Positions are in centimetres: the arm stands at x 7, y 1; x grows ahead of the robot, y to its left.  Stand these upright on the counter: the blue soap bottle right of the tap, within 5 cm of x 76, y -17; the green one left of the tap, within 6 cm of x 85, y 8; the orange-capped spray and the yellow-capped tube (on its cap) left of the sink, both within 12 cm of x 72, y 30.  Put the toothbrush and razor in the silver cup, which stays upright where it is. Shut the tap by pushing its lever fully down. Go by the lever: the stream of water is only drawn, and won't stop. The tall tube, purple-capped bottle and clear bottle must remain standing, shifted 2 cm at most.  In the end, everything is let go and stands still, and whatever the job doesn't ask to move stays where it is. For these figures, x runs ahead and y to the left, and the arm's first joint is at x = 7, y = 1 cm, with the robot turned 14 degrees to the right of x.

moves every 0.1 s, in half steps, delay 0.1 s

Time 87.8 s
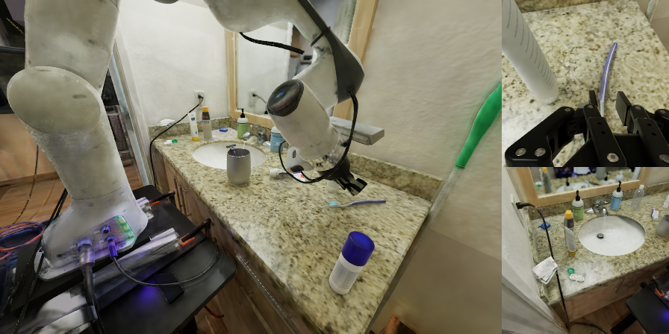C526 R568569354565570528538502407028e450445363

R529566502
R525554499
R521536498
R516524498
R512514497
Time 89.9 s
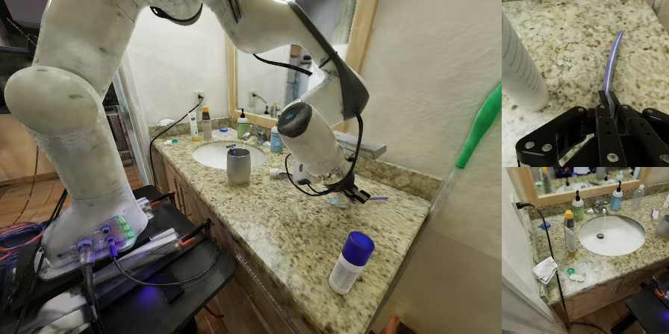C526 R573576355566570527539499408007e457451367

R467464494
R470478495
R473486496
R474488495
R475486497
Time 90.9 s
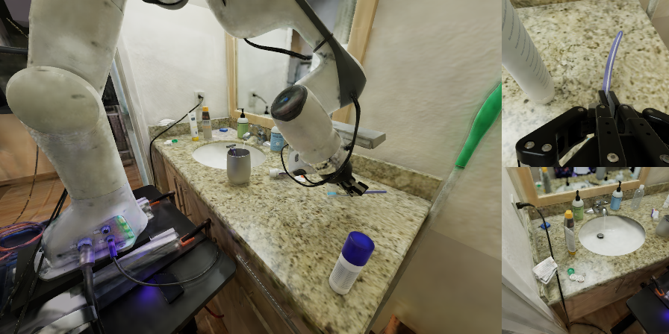C526 R569570354565571528539500408007e452446364

R502504499
R504506499
R504504499
R504504499
R504504499
R504504499
R504504499
R504504499
R490496497498498501493
R475486497497496503493
R442464495494490511493
R411440499493484516493
R387420504493478520493
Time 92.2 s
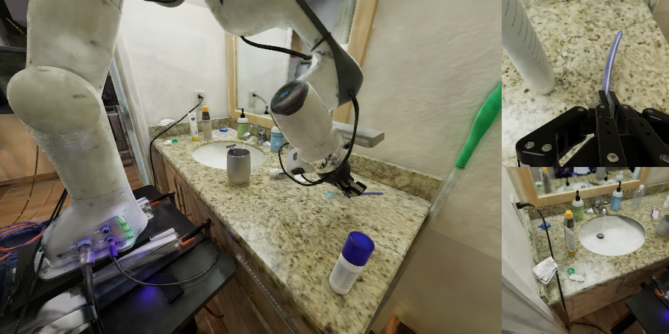C526 R565570352561575526542498409007e449444363

R397420511496480517493
R395420512498478518493
R403432515498480516493
R406440514497478519493
R412446516496480517493
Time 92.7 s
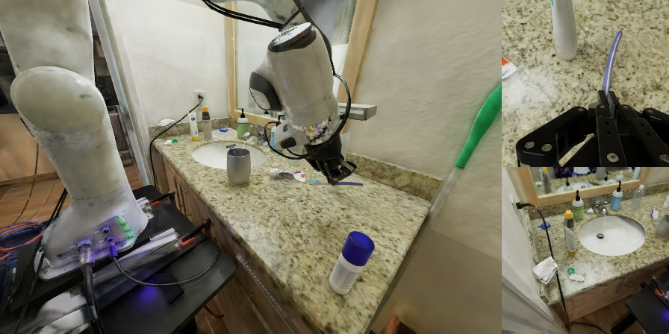C526 R551559351546584527554497416007e435434351

R412446518495476519493
R415448514496478517493
R405442516491474521493
R420452510496480517493
R409440510489474522493
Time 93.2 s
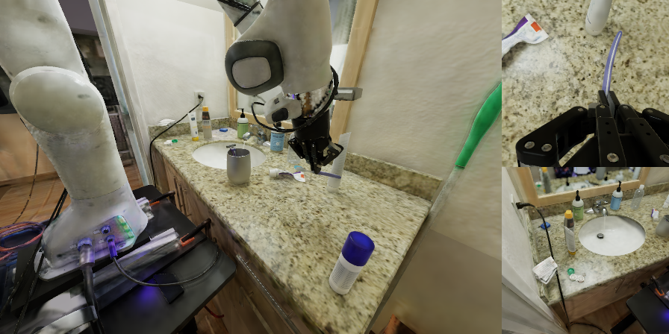C526 R538551353531592523566497425007e421429337

R397434513483466526493
R387426515473460530493
R386420515469458530493
R389416514464458529493
R392418515459458527493
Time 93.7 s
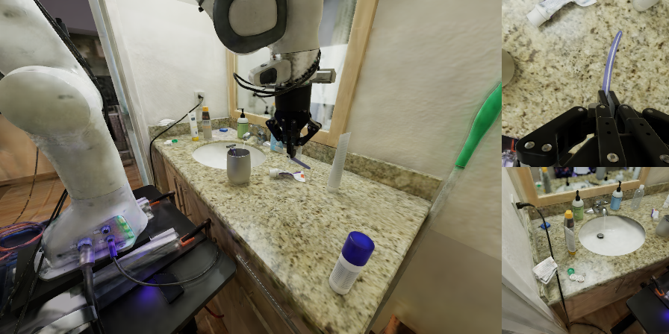C526 R521542356511599513582499443007e407429329

R394420514456458524493
R396420520455458522493
R397422522454458520493
R396420531453456517493
R393418540452456515493
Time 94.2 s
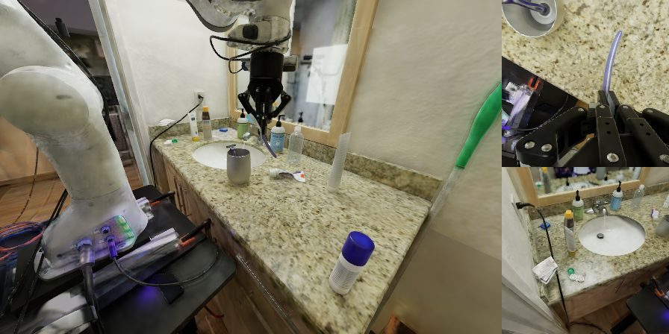C526 R502529361496599486595499469007e397429328

R391420550452458510493
R390422554454460508493
R404440551462466507493
R417454546467472504493
R441488536476478505493
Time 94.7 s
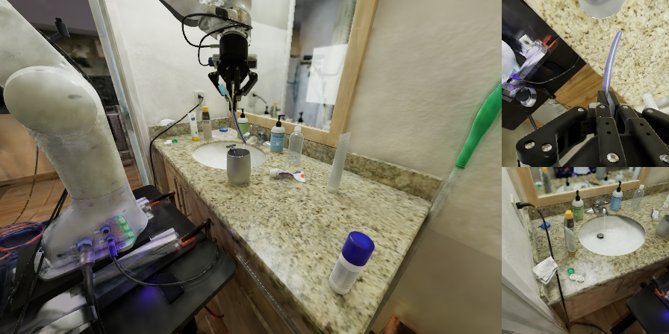C526 R483517372500591458600498495007e392430328

R461514531480484504493
R484538519485490506493
R498556512487494505493
R509564512491496506493
R514568514495496504493
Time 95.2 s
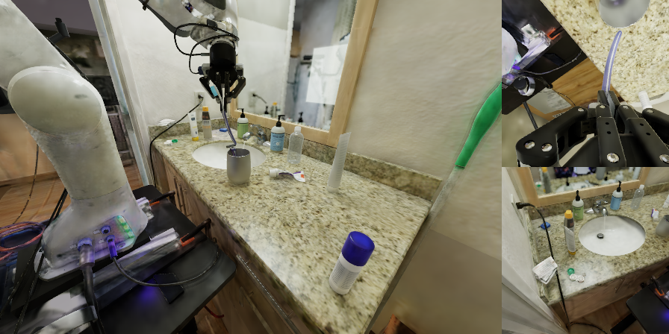C526 R478520378503587450600498503007e393429331

R514566514
R514566514
R514564514
R515564511
R515564511
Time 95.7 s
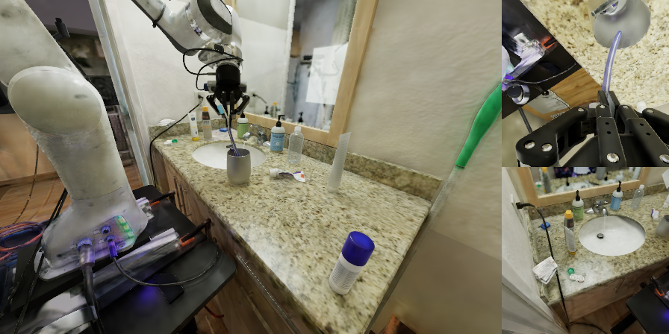C526 R481532381504586449600498504007e400428337

R517566510
R517566510
R517566510
R516562509
R514556507
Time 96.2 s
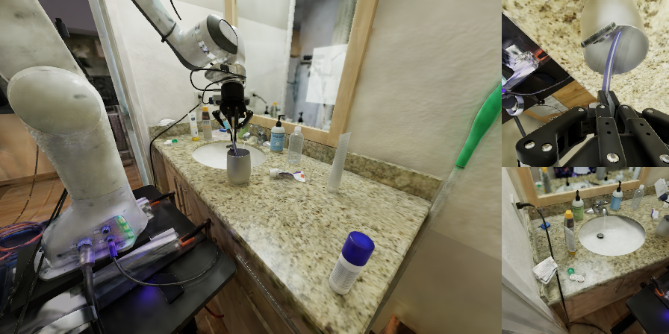C526 R483543383504586449600498504007e406428343

R510538503
R506522500
R504508499
R504502499
hold
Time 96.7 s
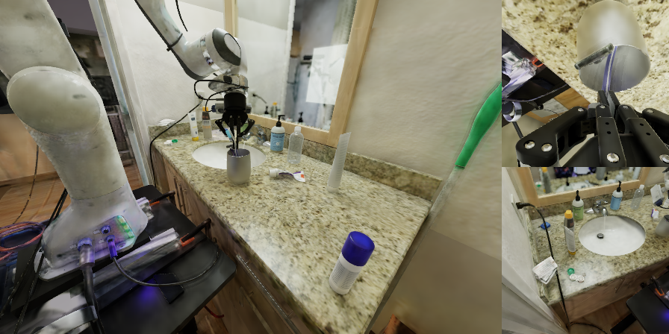C526 R485549384503586448600499504007e411428347

hold
hold
hold
hold
hold
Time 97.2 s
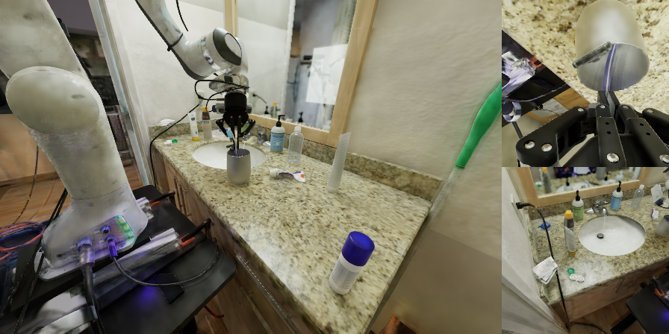C526 R485549384503586448600499504007e411428347

hold
hold
hold
R498500501501502502514
R498500501501502502514
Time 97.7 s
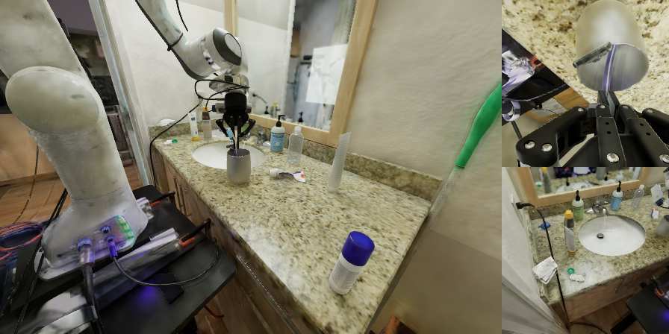C526 R485549384503586448600499505007e411428347

R498500501501502502514
R496500501501502502505
R496488506
R496476510
R494460517
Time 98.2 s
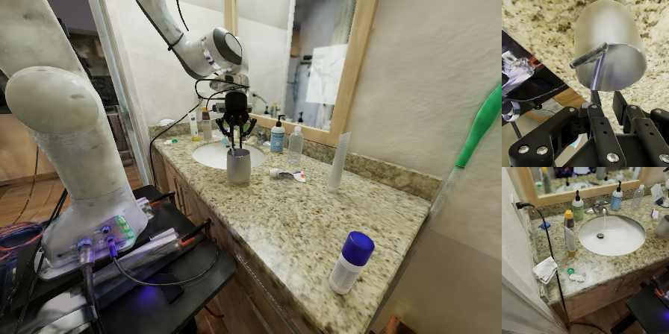C526 R486549384503586449600499505021e411428347

R491446521
R489436522
R487432520
R484428515
R481428512
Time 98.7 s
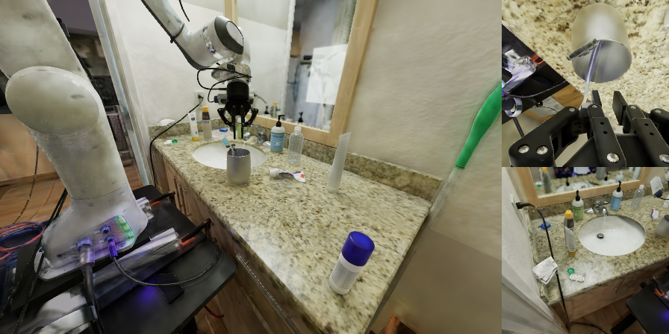C526 R487541388503586449600499504021e410428346

R478420504498500501540
R475414497498500501540
R472406490498500501540
R471400486501502502540
R472414483501502502540
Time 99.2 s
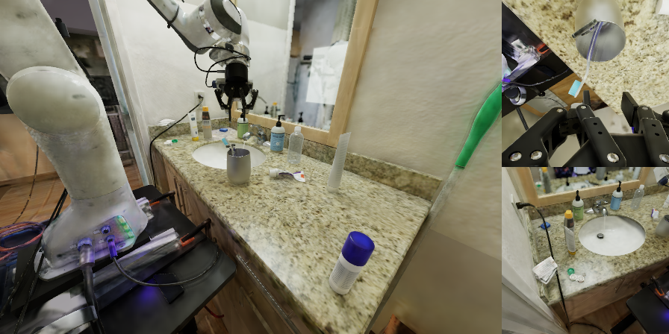C526 R486527389503585448600499505045e406428344

R474432484501502502539
R478458487501500502530
R482478492501500502521
R483490494499502503513
R483494494
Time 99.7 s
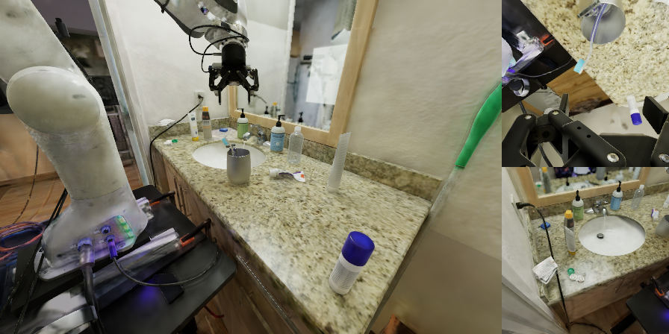C526 R484517388503586449600499505086e402428340

R483494496
R485494495
R488494496
R493494499
R496496500
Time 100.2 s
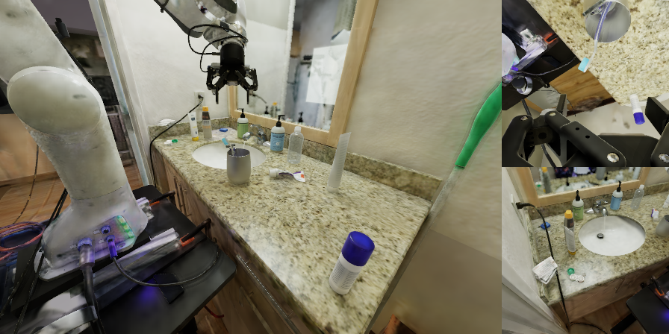C526 R483517387502585448600501505088e401428340

hold
hold
hold
hold
hold
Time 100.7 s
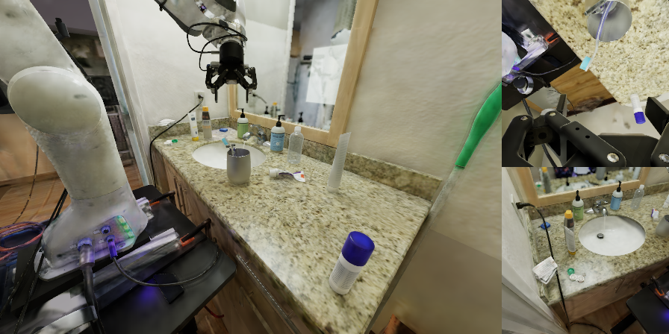C526 R482516387502586448600501504088e401428339

hold
hold
hold
hold
hold
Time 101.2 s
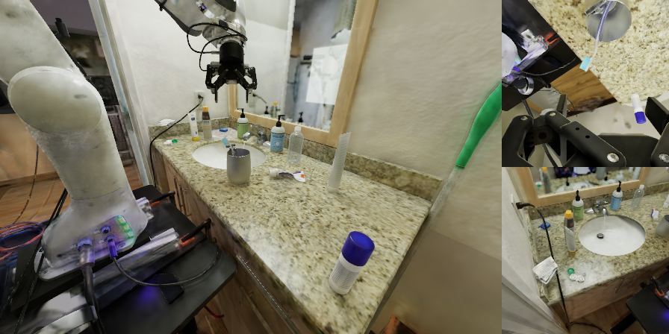C526 R482516387502586448600500504088e401428339

hold
hold
hold
hold
hold
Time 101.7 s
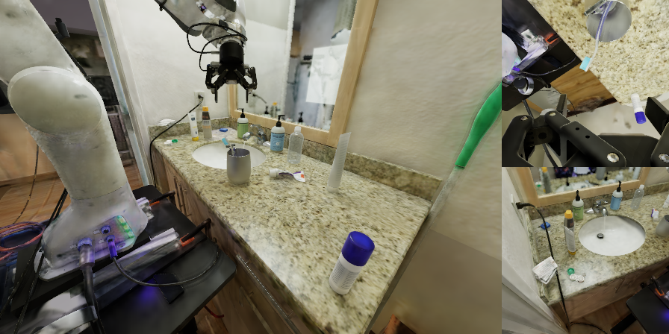C526 R482516387502586448600500504088e401428339

hold
hold
hold
hold
hold
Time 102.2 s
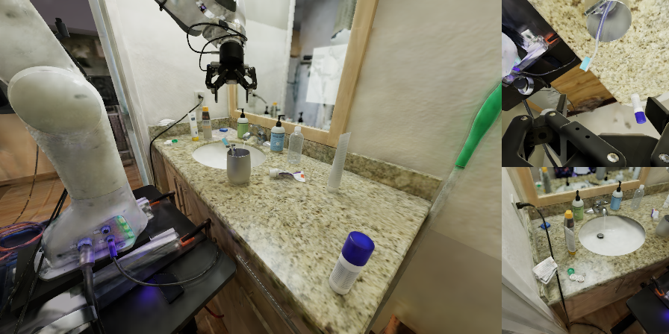C526 R482516387502586448600500504088e401428339

done
